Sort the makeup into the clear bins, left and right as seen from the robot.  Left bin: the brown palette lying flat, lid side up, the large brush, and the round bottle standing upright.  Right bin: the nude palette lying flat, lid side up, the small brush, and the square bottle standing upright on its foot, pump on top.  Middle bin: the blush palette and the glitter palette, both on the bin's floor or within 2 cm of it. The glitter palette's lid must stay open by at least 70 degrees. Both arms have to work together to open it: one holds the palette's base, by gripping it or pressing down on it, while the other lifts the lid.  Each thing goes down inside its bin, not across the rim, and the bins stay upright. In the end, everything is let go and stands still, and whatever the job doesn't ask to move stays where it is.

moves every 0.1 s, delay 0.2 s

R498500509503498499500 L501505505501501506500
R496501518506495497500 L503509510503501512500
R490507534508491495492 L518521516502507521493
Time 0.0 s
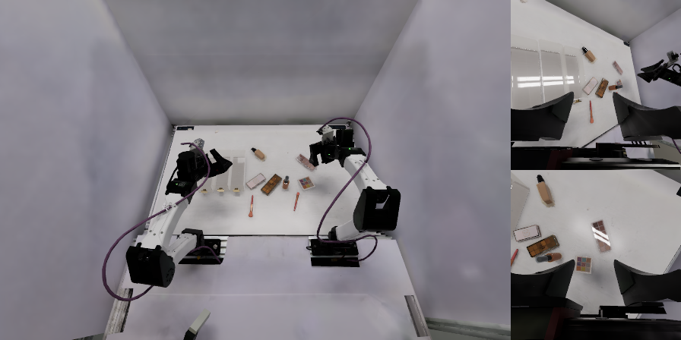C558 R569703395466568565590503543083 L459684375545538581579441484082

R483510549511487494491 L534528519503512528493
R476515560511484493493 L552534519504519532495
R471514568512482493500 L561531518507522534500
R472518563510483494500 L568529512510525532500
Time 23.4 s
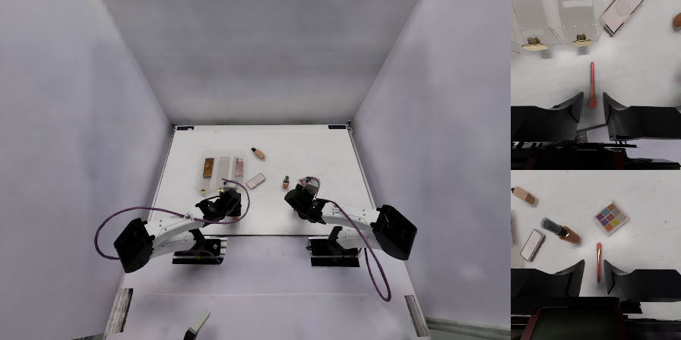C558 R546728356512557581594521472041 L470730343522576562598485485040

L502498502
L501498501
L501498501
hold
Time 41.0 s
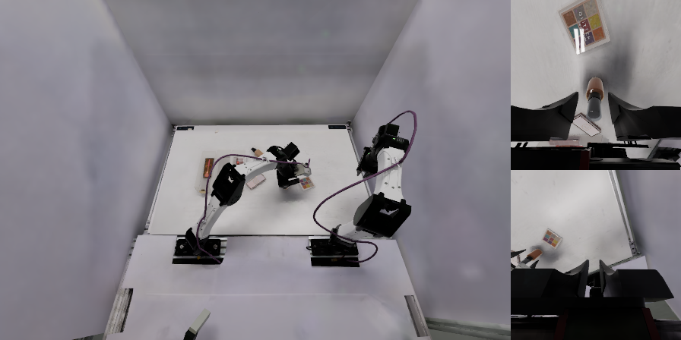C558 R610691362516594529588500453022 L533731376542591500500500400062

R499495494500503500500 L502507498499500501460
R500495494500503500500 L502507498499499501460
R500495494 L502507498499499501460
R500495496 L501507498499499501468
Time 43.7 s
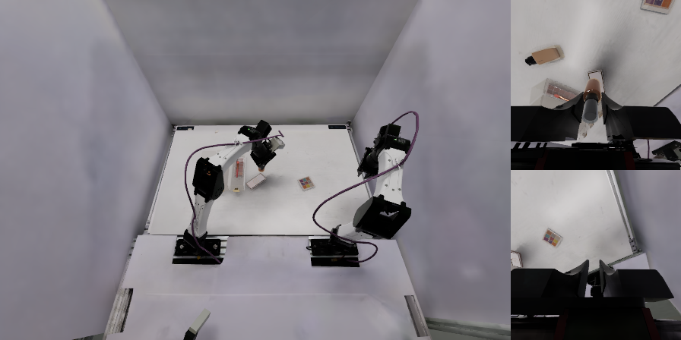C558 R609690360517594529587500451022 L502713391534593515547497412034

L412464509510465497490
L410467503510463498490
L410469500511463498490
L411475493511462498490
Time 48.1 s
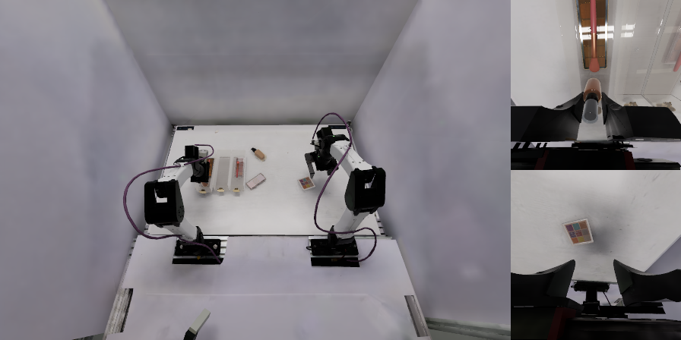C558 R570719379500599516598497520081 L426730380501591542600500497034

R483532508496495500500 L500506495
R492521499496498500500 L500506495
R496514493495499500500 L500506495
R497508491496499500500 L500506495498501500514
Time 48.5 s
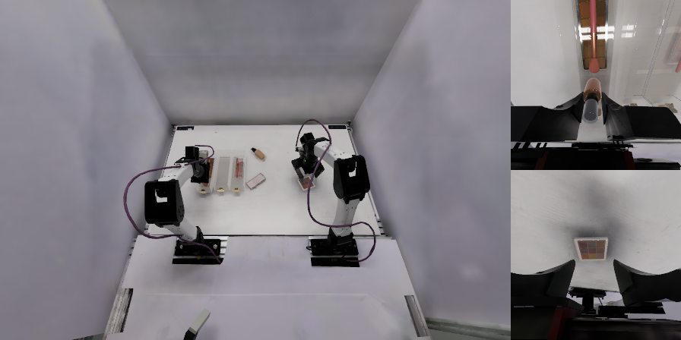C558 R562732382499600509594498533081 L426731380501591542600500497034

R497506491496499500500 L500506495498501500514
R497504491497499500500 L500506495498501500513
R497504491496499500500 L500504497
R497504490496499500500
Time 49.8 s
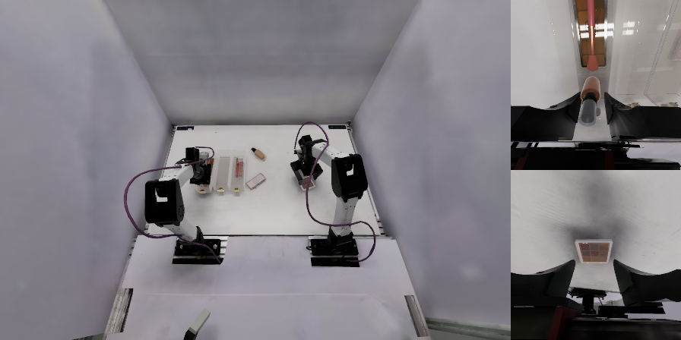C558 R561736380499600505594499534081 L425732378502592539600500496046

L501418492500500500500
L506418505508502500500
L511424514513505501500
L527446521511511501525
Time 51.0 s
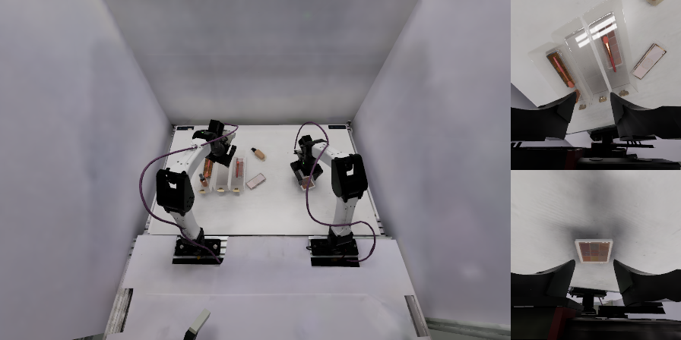C558 R561736380499600505594499534081 L453707393512592537592504460071

L582517493496524502500
L578522486495523502500
L573526482494521502500
L555525484494515502500
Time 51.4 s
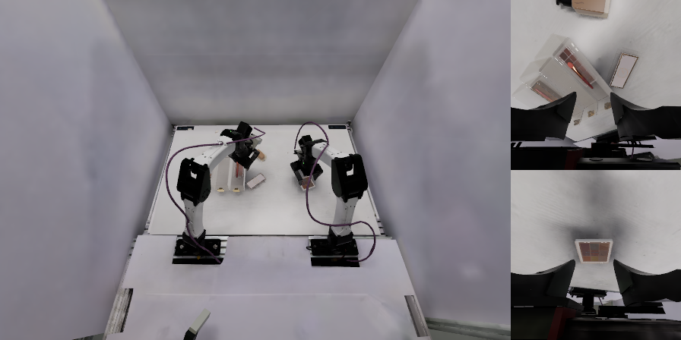C558 R561736380499600505594499534081 L481717395517595528575505435071

L541523487495511502500
L523514492496505501500
L514507495497502500500
L510497497
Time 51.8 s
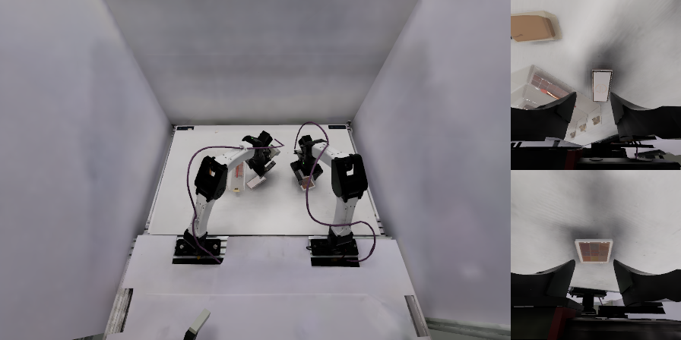C558 R561736380499600505594499534081 L496728391517597519564504423071

L509491498
L510488498
L510488498
L510488498
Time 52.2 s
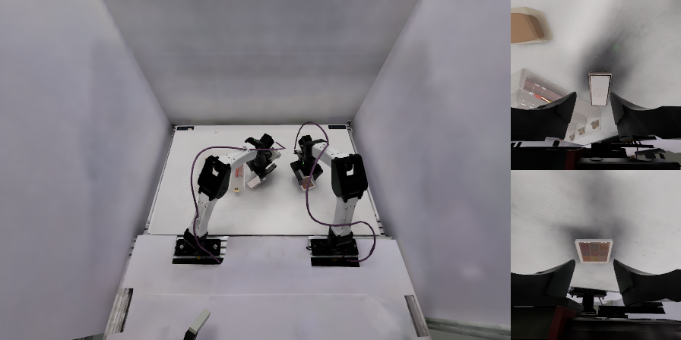C558 R561736380499600505594499534081 L497733390515598516563503422071

L510488498
L509490498
L506494496
L502498495
L500499496
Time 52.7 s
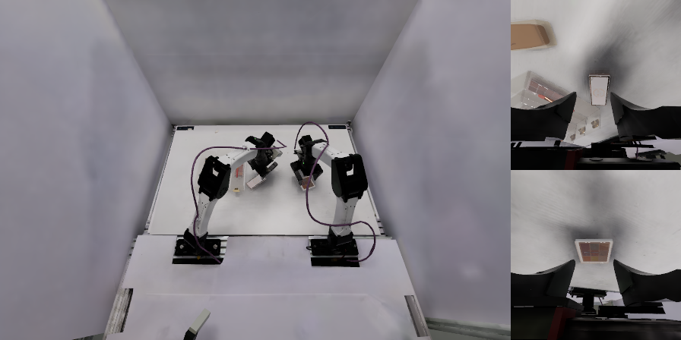C558 R561736380499600505594499534081 L499730391517597517562503422071

L499499499
hold
hold
hold
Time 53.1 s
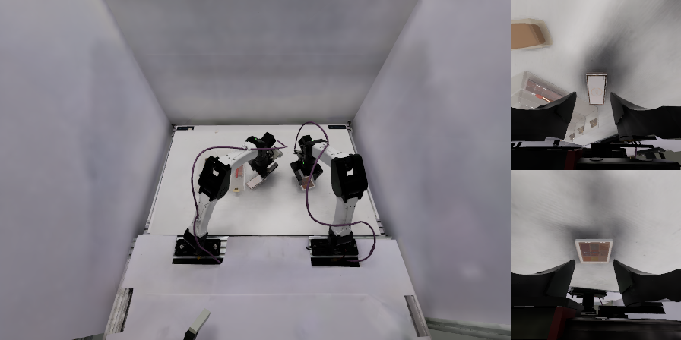C558 R561736380499600505594499534081 L500730390517597516562502422071

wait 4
L502499501
L503499501
L506502502
L508505502
L508515501498501501500
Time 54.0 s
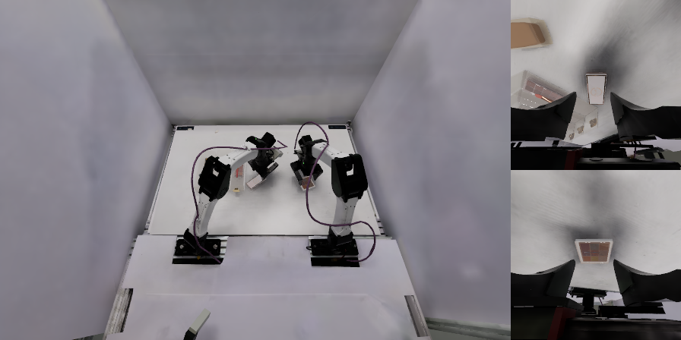C558 R561736380499600505594499534081 L500730390517597516563502422071

L506527500496501503500
L503535499495501505500
L500537497494501505500
L500528497495500504500
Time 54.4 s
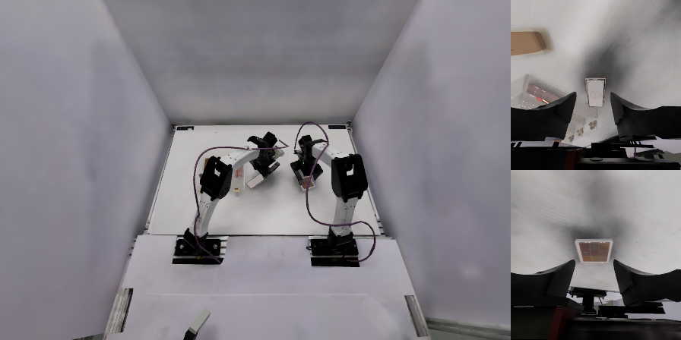C558 R561736380499600505594499534081 L502732391517597516562501422071

L501518498497500503500
L502510499
L501507499
L500507498
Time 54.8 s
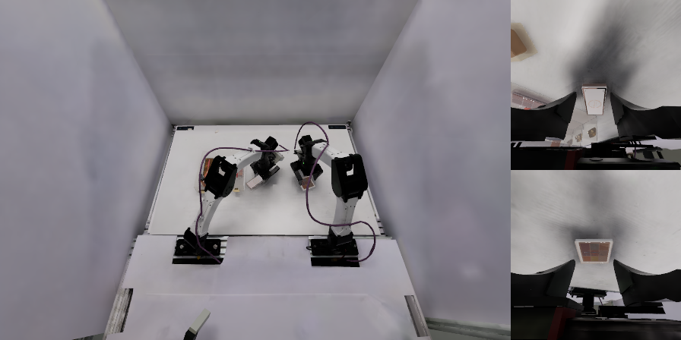C558 R561736380499600505594499534081 L501739390514598511563500422071

L500507498
L500507497499501501460
L499508498499501501460
L499507498499501501460
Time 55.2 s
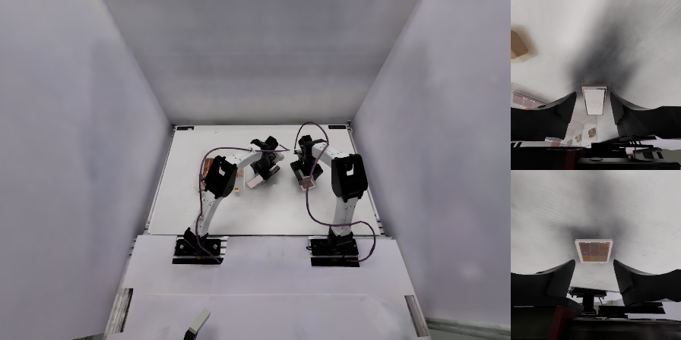C558 R561736380499600505594499534081 L502739390514598511563500422067

L499507498499501501460
L499507498499501501460
L499507498499501501460
L499507498
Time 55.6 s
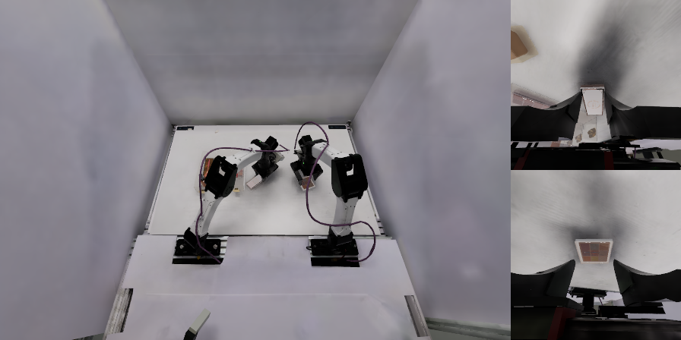C558 R561736380499600505594499534081 L502739390514598511563500422047

L499507498
L499507498
L499507498
L498500497
L497492495
R500501501 L493471491499500501490
R500503501 L489451486499499501490
R500507501498500499500 L483426488501495500490
R500512501496500499500 L480401492505492498490
R500515499495500499500 L472382506510485495490
R500515500495500499500 L461375514513479494490
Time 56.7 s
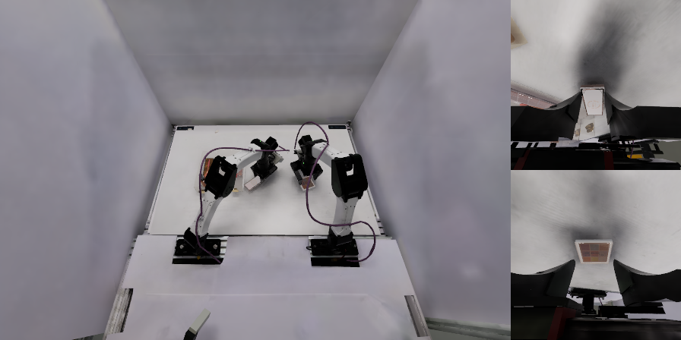C558 R561736380499600505594499534081 L499736387510599506563498422047

R499509501 L447386528515471493490
R499505503499500500500 L434402540516464492490
R499502504 L428419556522460489490
R499501504 L428428567528458486490
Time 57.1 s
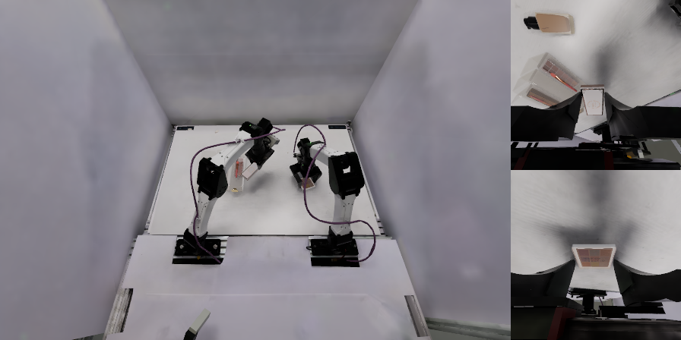C558 R561741379501600499594500534081 L496711391516597517571501430047

R499501503 L426446570532459485490
R499500504 L427457574536460484490
R499500504 L428486556529465488490
R499499504 L432506544523469491490
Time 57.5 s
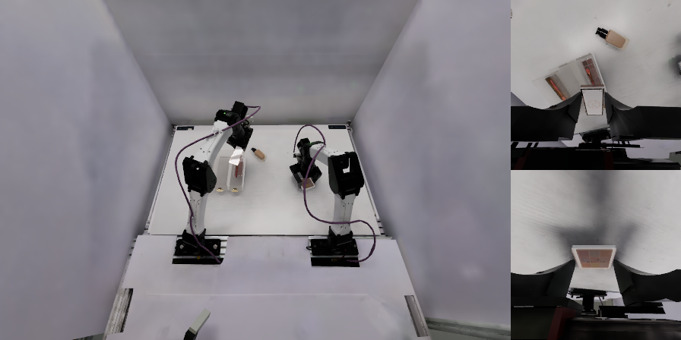C558 R561741379501600499594500534081 L472699411512591540594502466047

R499498503 L449515517511479496490
R499498502 L462515496502487499490
L479492495504493500490
L490478500507496500490
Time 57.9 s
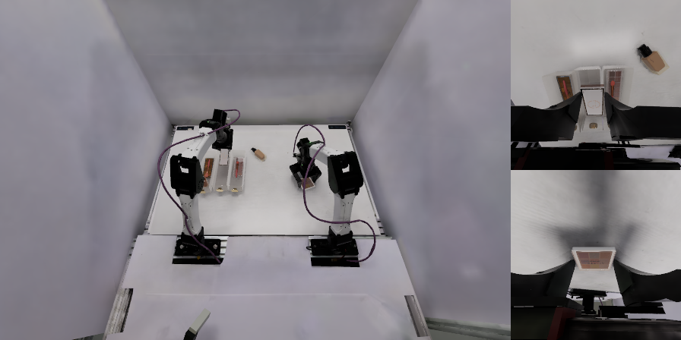C558 R561742379501600499594500534081 L453711418504588548600500492047

L492468506510497499490
L492465508511497499490
L492465507511496499490
L493465507510497499490
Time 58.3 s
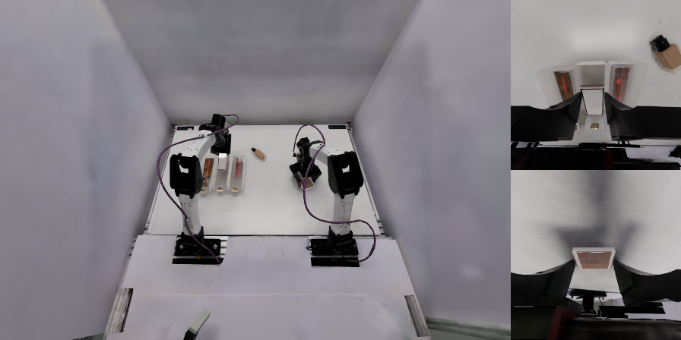C558 R561741380501600499594500534081 L450718415501590543600501494047

L494467506510497499490
L495474505508498499490
L496484504505498500490
L497496502
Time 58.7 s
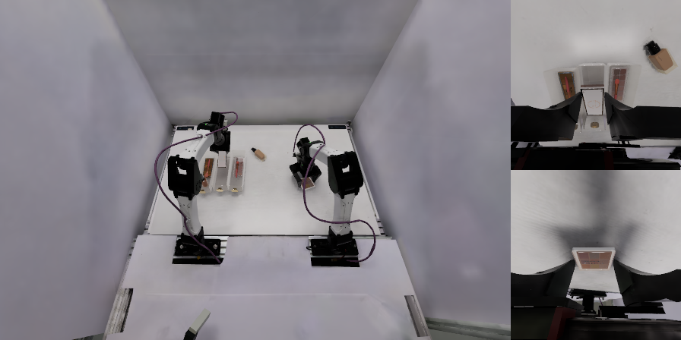C558 R561741380501600499594500534081 L450711416502587548600500495047

L498505500
L500507500
L500507500
L500506500
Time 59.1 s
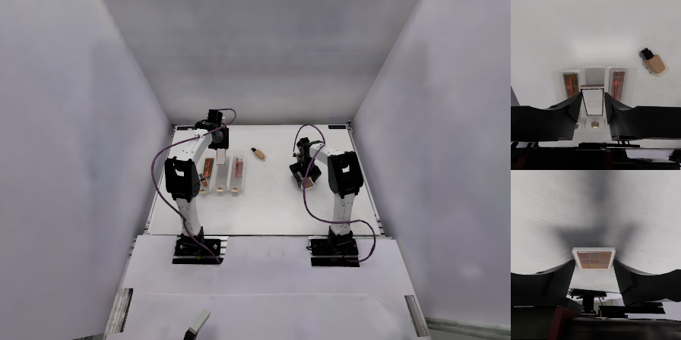C558 R561741380500600499594500534081 L449707417501585552600501497047

L500506500
L500506500
L500506500
L500506500
L500505500
L500502500
hold
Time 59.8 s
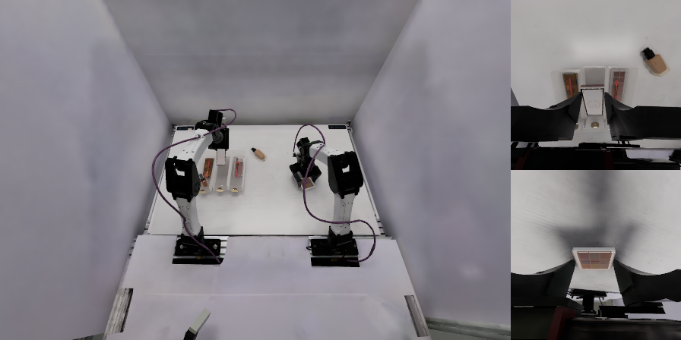C558 R561741380500600499594500534081 L449708417501586552600501497047

hold
hold
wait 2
R500500499500500500460 L501499505502500499490
R500500500500500500460 L501499510504500499490
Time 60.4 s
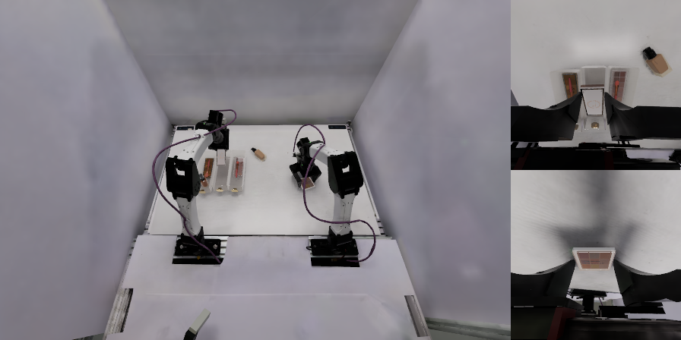C558 R561741380500600499594500534081 L449709417501586551600501497047

R500500499500500500460 L502505517506500498490
R501500499499500500460 L502512524508500498490
R500500499500500500460 L503525523508501498490
R501500500500500500460 L503537517506501499490
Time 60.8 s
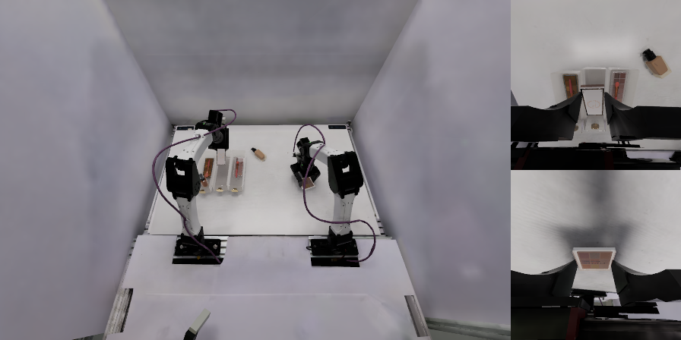C558 R561741380500600499594500534071 L449709419501585553600501497047

R500493498 L502546506502501499490
R501485495499500499490 L502546501500501500490
R498466494502501501490 L502539498499501500490
R496448495505503504490 L501531496498501500490
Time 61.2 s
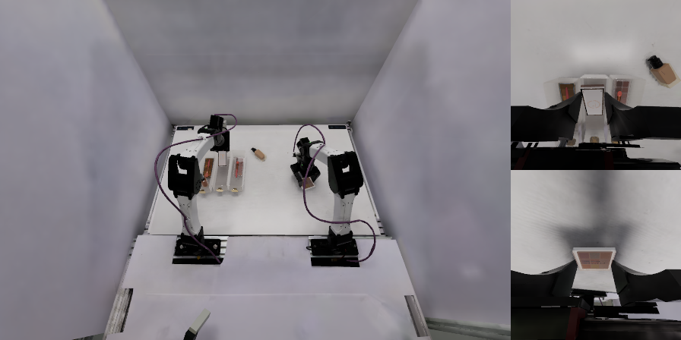C558 R561741380500600499594500534071 L449720422501584555600500498047

R482433511516509513490 L501522495
R469423526525515522490 L501518494498501500490
R456426535529522534490 L501513495
R447433540529526543490 L501508497
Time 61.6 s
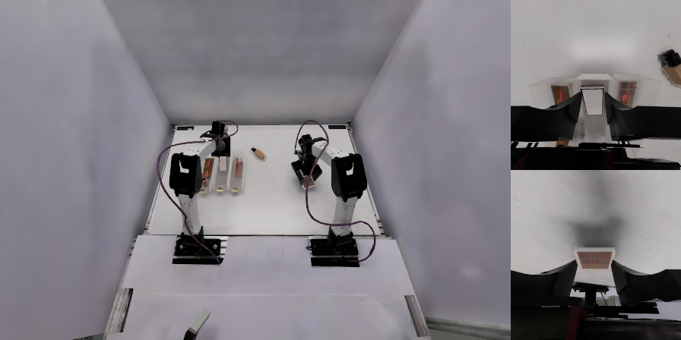C558 R561734378498600499595502532071 L448727420501585552600501498047

R446440538525526548490 L501507497499501500514
R447445531520523550490 L501507497499501500506
R448445526516517551490 L501501494498501500505
R449440526516513552490 L500496491496501500500
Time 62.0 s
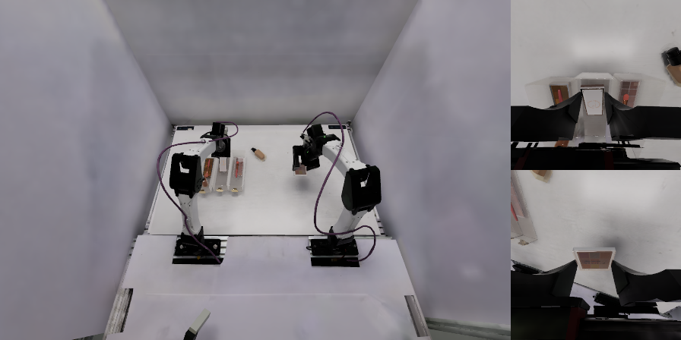C558 R547713387467589531594531511071 L448729419501586552600501498051

R449431524515507555490 L501477485493501499500
R449424521515503557490 L502459480490500499500
R450422515513496556490 L513439495499498490500
R453423508511491554490 L523430508509495481500
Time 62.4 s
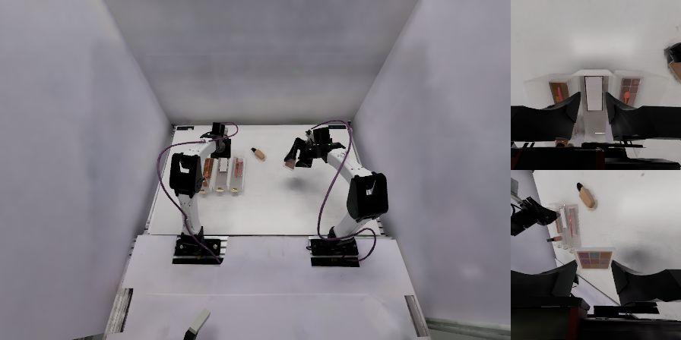C558 R535703392439565545573569499071 L448728418500588548600501498052

R455429502507485549490 L538428512517493466500
R457438499504480545490 L548422515524492454500
R458457501500477536490 L553420509526493446531
R458472501497476529490 L554424500524496442531
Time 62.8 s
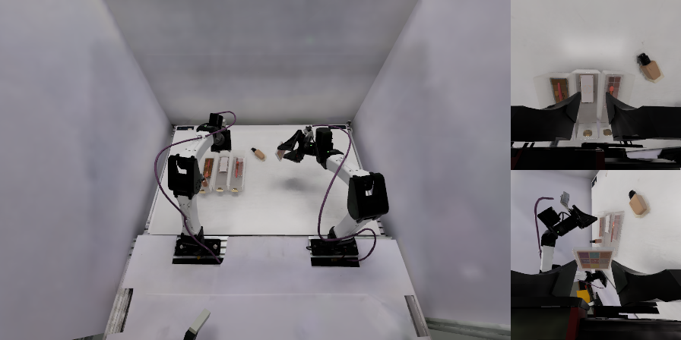C558 R523687396416528546533594502071 L453713420511584553599485502052

R465486505499482517490 L552432490519501442523
R474492511503489509490 L550436485516505443500
R485489507507495505490 L549437478512510444500
R492488503509497503490 L548435472510515444500
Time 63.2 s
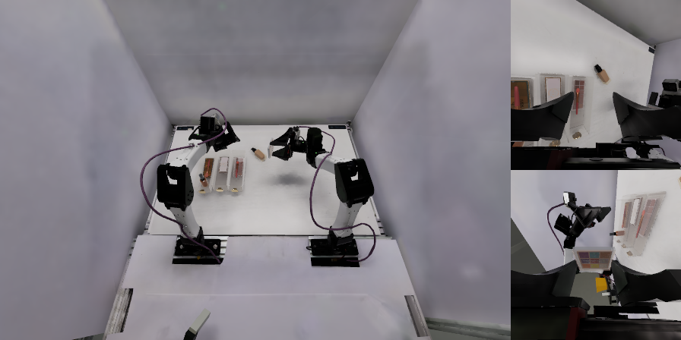C558 R512687398405510530509599494071 L464700419538563568584445505082

R495488500509498503490 L548434465507521445500
R495488499509498502490 L546436459505525447500
R495488499508498502490 L545444456500530453500
R495489499508498502490 L544453454497533458500
